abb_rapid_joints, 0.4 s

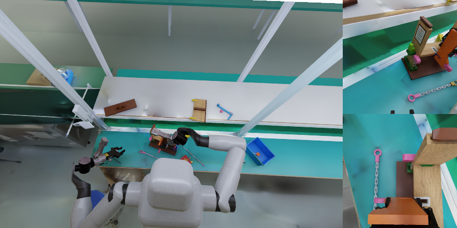R joints 83 28 -98 -109 95 50 -17, 341 82 155, 14 48 -87, 95 -31 -2, 48. L joints 53 39 -51 -117 -31 32 -63, 268 365 164, 56 -55 -62, -58 -80 18, 28. Camera 12 8 1196, 49 1 -87, 6 -100 2
T_ROB_R: MoveAbsJ [82.6,28.4,-97.7,-109.0,95.3,49.5,-16.7], vmax, fine, tool0;
T_ROB_R: g_MoveTo 48.0;
T_ROB_L: MoveAbsJ [53.0,38.6,-50.6,-117.3,-30.6,31.6,-63.0], vmax, fine, tool0;
T_ROB_L: g_MoveTo 28.1;

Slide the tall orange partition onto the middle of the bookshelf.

T_ROB_R: MoveAbsJ [85.0,28.3,-100.2,-108.3,95.7,47.8,-15.1], vmax, fine, tool0;
T_ROB_R: g_MoveTo 4.9;
T_ROB_L: g_MoveTo 29.2;
